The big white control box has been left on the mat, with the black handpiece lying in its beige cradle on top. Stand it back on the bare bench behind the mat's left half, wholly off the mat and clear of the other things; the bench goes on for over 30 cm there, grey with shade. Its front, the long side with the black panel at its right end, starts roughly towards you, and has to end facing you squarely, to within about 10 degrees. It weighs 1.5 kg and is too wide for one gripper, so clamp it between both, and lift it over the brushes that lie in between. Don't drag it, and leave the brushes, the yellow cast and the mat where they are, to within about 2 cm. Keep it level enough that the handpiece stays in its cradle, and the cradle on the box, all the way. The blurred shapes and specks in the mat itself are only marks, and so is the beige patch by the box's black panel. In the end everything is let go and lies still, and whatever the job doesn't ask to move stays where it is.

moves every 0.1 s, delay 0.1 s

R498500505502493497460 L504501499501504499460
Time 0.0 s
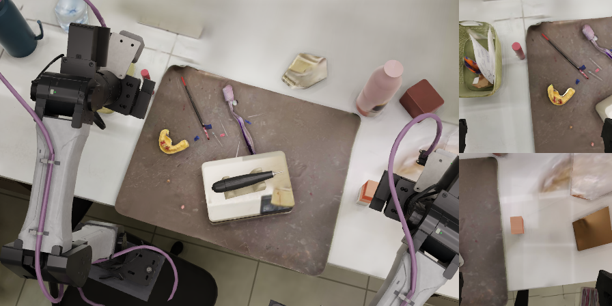C573 R579732299516589543592502462090 L453730353518587546592501462090

R497500511504486495460 L508501498502507498460
R492505515505478493478 L512506491503511496473
R486506519506473492500 L514509484503514495493
R479511522507467491500 L517513476504517494500
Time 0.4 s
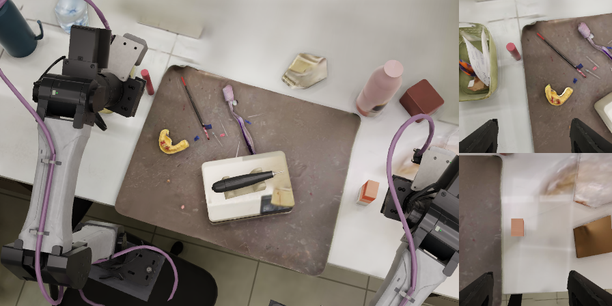C573 R579734301514588544595500469050 L454732353521587545591500458047

R475513526508463489500 L520516473505518494500
R472518529509462489500 L523522469505519494500
R470521532510461489500 L525525467504519493500
R468524533510461489500 L527527466504518493500
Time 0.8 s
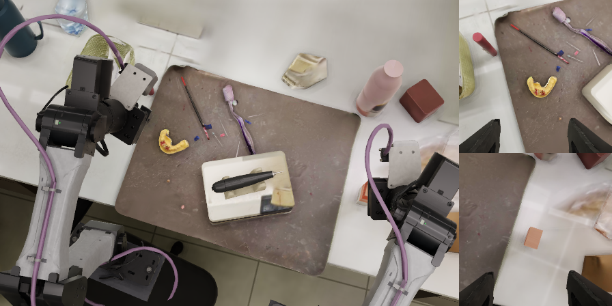C573 R572744307503587550600493505049 L459741342532585542582496443044

R467525534510461489500 L527529465504518493500
R466527532510461489500 L528531465504518492500
R466530531510460490500 L527531466504518492500
R468534527508460490500 L527531469504518492500
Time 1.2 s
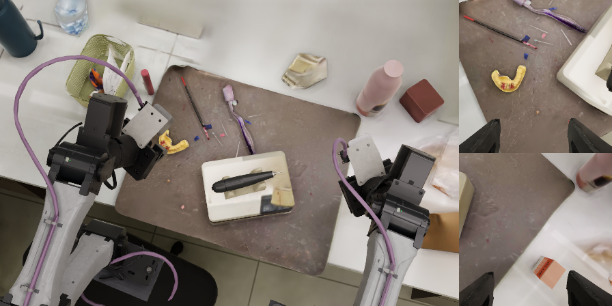C573 R562755315491585552590484541049 L466753329544583536571493430044

R469535525508460491500 L527530470504519492500
R471533521508459491500 L525529473504520492500
R472532517507459492500 L524527475505520492500
R475530511507459492500 L522526478505521492500
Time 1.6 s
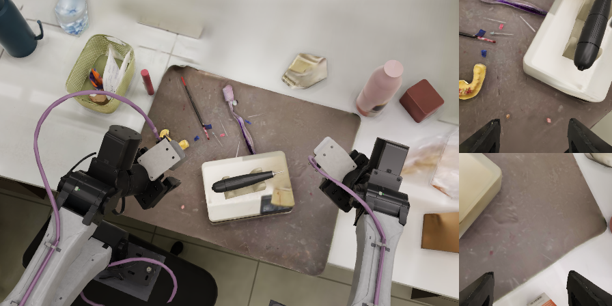C573 R553769321479585548567477571049 L472765318555579528555491417044

R476530507506458493500 L521524479505522491500
R479528501505458493500 L519520483505522491500
R480526498504458494500 L518517485505523491500
R483522495504459494500 L515513488505523491500
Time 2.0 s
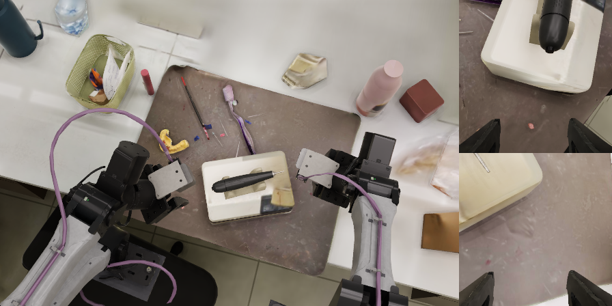C573 R548779323468586540534471590049 L476776311563576518538490408044

R485518495504460495500 L513512490505523491500
R488512496503465496500 L509510493503519493500
R490507498502470498500 L507509493502516494500
R491503498501479500500 L505506495500511495500
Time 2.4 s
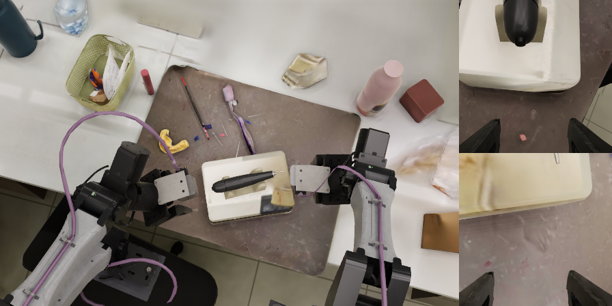C573 R547786323462588530499467594049 L478781309568573507521491403044

R491502498500487501500 L503504495499507496500
R491500496499492502500 L503502496498504497500
R491499496498495503500 L503499496499503497500
R492499497498496503500 L502499495499502497500
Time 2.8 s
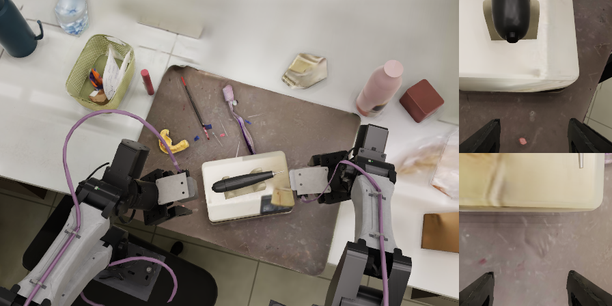C573 R546787323461588528487465593049 L479783309570572504515490402044

R493499496497497503500 L502499495498502497500
R493498497497497504500 L502499495498502497500
R493498497497498504500 L502498496498502497500
R493498497498498504500 L502499495498502498500
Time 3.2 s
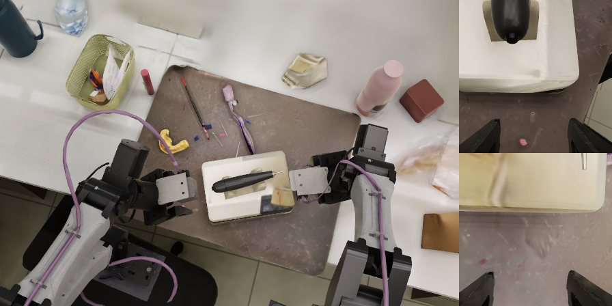C573 R546787323461588527486465593049 L479783309570571504515491402044

R493498496498498503500 L502499495498502498500
R493498496498498503500 L502499495498502498500
R493498496498498504500 L502499495498501498500
R493498496498498503500 L502499495498502498500
R493498496498498503500 L502499495498501498500
R493498496498498503500 L502499496498501498500
R493498496498498503500 L502499495498501498500
R493498496498498503500 L502499496498501498500
R493498496498498503500 L502499495498501498500
R495498498498499503500 L501499496498501498500
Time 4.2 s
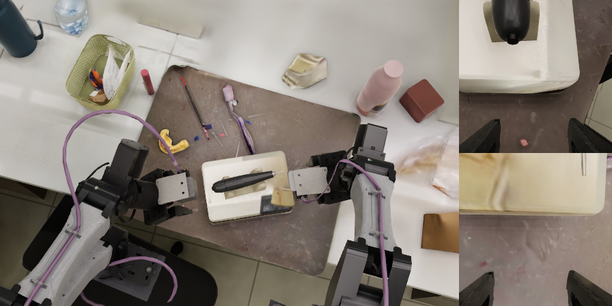C573 R545787323460588526486466593049 L479783309570571504515491401044

R497499499 L501499495498501498500
L501499495498501498500
L502499495497502498500
L502499495497502498500
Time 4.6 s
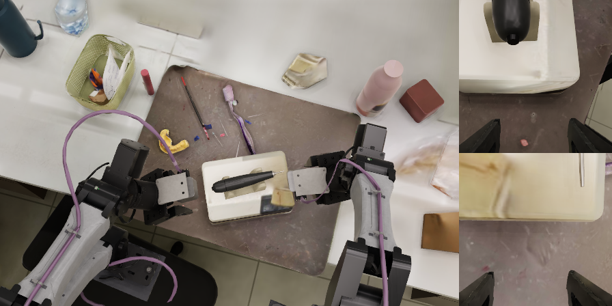C573 R544787323458587525486466593049 L479783309570571504515491401044

L502499495497502498500
L502498495498501498500
L502498495498501498500
L501498495
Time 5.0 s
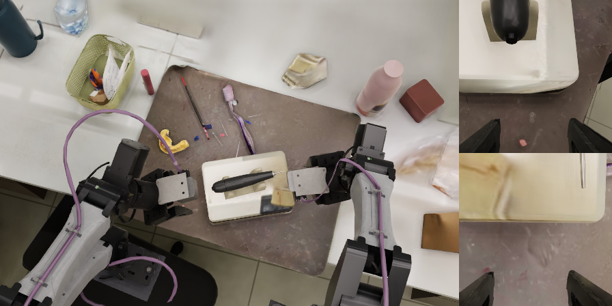C573 R544787322458587524486467593049 L479783309570571503514490401044

L501498496
L501499495
R499504503504499501500 L505502500501501496500
R498509507508498503500 L508506504503501494500
R496515503508498504500 L509511505503501493500
R496519497507499504500 L509512505502501493500
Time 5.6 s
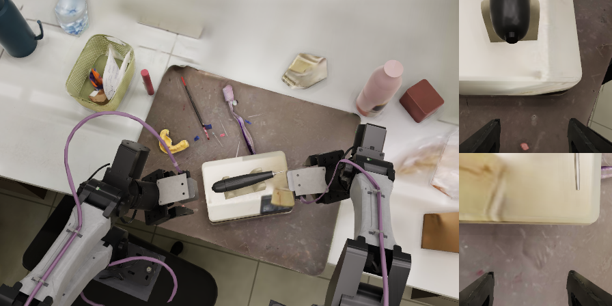C573 R543788323456586527485464592049 L479785309571570504514492401044

R495518493506499504500 L511511505501500493500
R495515493506500504500 L512509506501500493500
R495511494506500504500 L514507506501499494500
R495509494506501504500 L515505505500499494500
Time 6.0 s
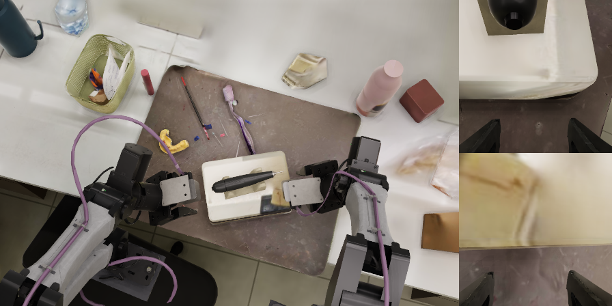C573 R540794320451583528485461591049 L481791310574567505514492401044

R494506495505501502500 L515504503500499495500
R494504495504501501500 L513505502499499497500
R495500497504501500500 L509504500499500499500
R496498498503501500500 L505504499498500500500
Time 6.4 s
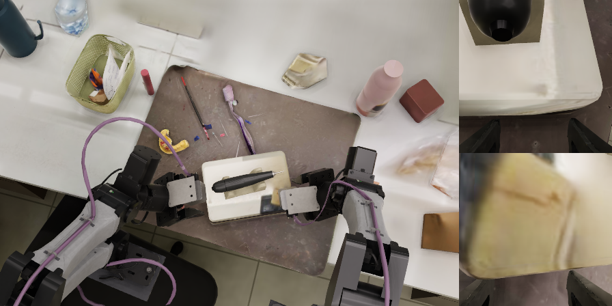C573 R538798317449581529486460590049 L485793310576565502511490401044

R496497499 L502503499
R497497500 L501503499
R498497499
R499497499
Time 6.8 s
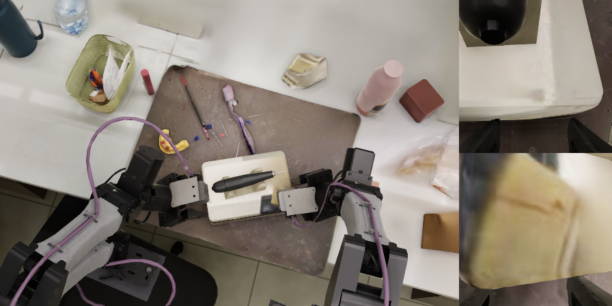C573 R538798317449581529485459590049 L486794309576565501511488401044

R499497498 L499502500
R499497499 L499502499
R499497499 L499502499
R499497499 L499502499
R499497499 L499502499
R499497499 L499502499
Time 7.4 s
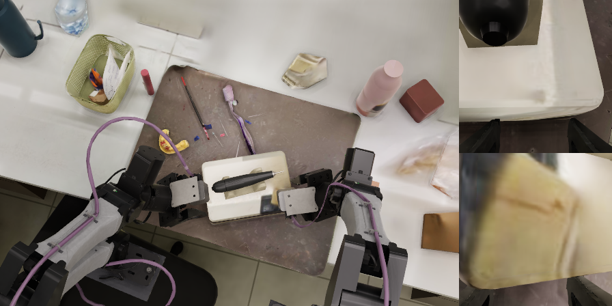C573 R538798317449581529486458590049 L486794309576565501511488401044

R499497499
R499498500
hold
hold
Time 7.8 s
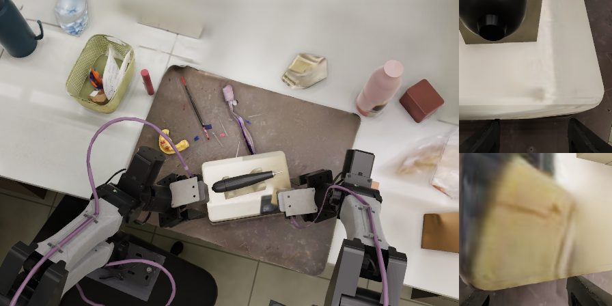C573 R537797317449581531487457589049 L486794309576565501512488401044

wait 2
R499500499 L502499501
R497500499 L503499501
R492499497500499502500 L507495503502501498500
R488497495499498505500 L510490505504502495500
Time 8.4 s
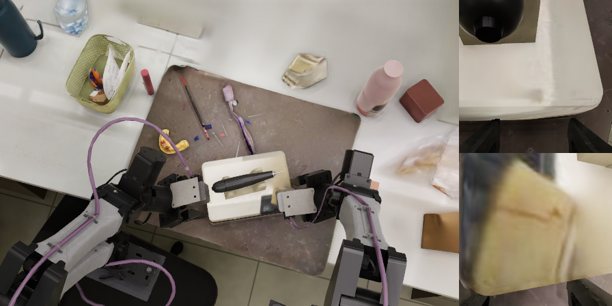C573 R537798317449580531487457590049 L486794309576565501511488401044

R478492491499494510500 L516478509509504490500
R468487488499491516500 L522466513513507485500
R457479485500488522500 L530451515519511478500
R447470483501485528500 L537434518525515472500
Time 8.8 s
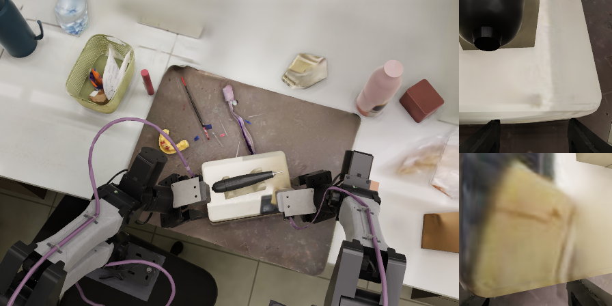C573 R537798317450580531488457590049 L487794309576565501512488401044

R442464483503484532500 L541424519529518468500
R437457482504482536500 L544413519532520464500
R436451481504482537500 L544408517532521464500
R435445481504482538500 L544404516531521464500
R435437481504482538500 L543396515531521464500
R436430482505482538500 L543389514531521464500
R437428488507482537500 L545383517534521462500
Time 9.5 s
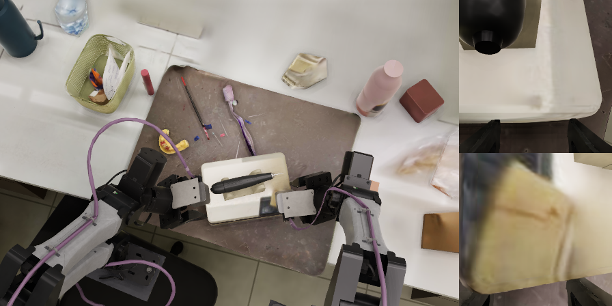C573 R536796315449581530488459590048 L486794308576565500512487402044

R439429494510482536500 L547379521537521461500
R439436494510482536500 L547384521536521461500
R438442492509482536500 L546390519535522461500
R438446490508482536500 L546393518535522462500
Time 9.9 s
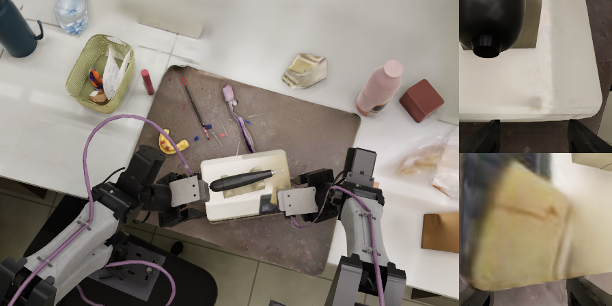C573 R536791316449580531488458590048 L486789308576565501512488401044

R438447490508482537500 L546394517535522461500
R438446490508482536500 L546394518535522461500
R438446491509482536500 L546394518535522461500
R438446491509482536500 L546394518535522461500
R438446491509482536500 L546394518535522461500
R438446489509483537500 L547389516536525460500
R439445488509484537500 L549384515537528459500
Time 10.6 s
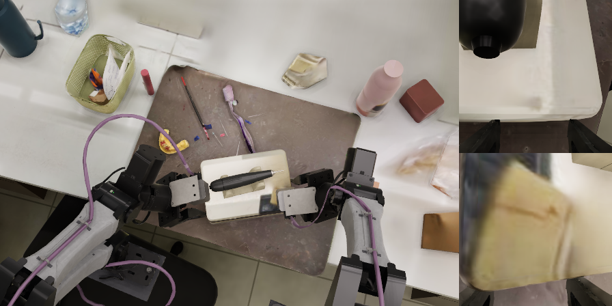C573 R536791316449580531488458590048 L486789308576565501512487402044

R440445487509485537500 L549383514537530458500
R441447486509485537500 L550385511536532457500
R441449485509486538500 L550390508534534457500
R442450484509487539500 L550393506533537456500
